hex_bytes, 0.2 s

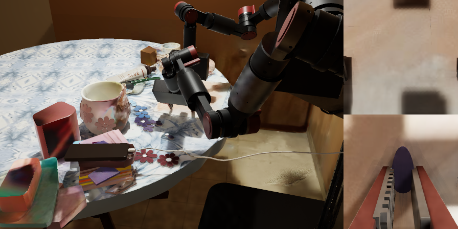R 58 652 1200, -1 100 0, -96 -1 28, 10. L 32 650 1092, 16 80 58, 96 0 -27, 70. Camera 666, 0 53 85, 100 1 0

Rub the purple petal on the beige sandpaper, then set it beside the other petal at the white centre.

7917F6809800800800FFF81D7FC7F681A842807000
